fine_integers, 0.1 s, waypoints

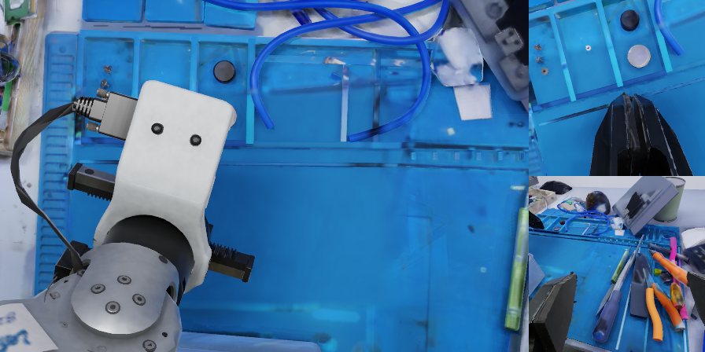R 168 -209 134, 92 27 -28, 26 -96 -4, 80. L 365 61 31, 50 -10 -86, -26 -97 -4, 3. Camera 352 4 497, 1 2 -100, 3 -100 -2
16773,-20914,13395,-23536,-2785,-17507,7980,36456,6135,3102,29682,-4029,8237,277

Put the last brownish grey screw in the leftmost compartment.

16768,-20914,13394,-23540,-2792,-17504,7980,38034,9085,3858,29455,-3472,8478,0
